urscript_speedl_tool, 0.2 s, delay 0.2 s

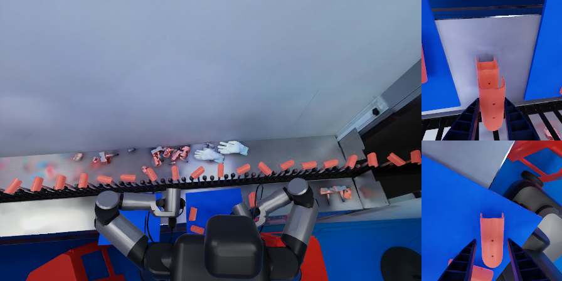R 131 1248 101, 0 100 0, 55 0 -83, 41. L -221 1209 207, -17 98 14, -98 -16 -9, 31. Camera 1291, -1 89 45, 100 1 0

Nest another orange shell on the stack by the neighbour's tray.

speedl(in_tool([-0.002, 0.005, 0.014, 0.00, -0.01, 0.01]), a=5) # right
rq_move(149) # right
speedl(in_tool([0.002, 0.001, 0.012, 0.00, 0.00, 0.00]), a=5) # left
rq_move(204) # left
